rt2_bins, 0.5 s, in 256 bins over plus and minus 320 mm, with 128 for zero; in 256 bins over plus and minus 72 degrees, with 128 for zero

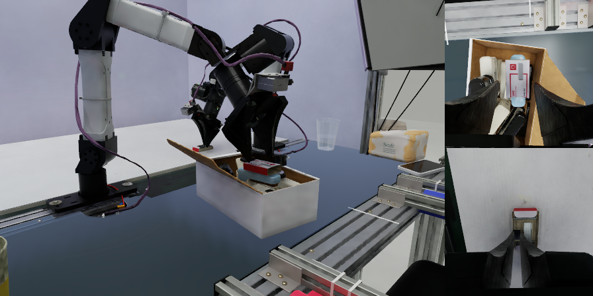R 170 -191 30, 0 52 -85, 100 -3 -2, 10. L -341 104 150, -70 5 -71, 7 100 1, 55. Camera -767 615 331, 70 -67 -25, -69 -72 0

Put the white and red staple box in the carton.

0 128 128 128 128 128 128 255 157 110 148 128 125 159 66
